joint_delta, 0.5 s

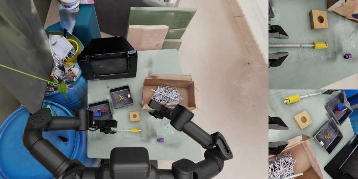R joints -33 -55 38 -132 -43 71 19, 407 -145 155, 33 45 -83, 88 -46 10, 29. L joints 76 126 35 -124 52 15 -10, 290 114 61, 0 -54 -84, -100 2 -1, 35. Camera 76 -7 1314, 38 -1 -92, 2 -100 2

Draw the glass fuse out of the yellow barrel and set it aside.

R408545677465564577532501 L500500500500500500500501
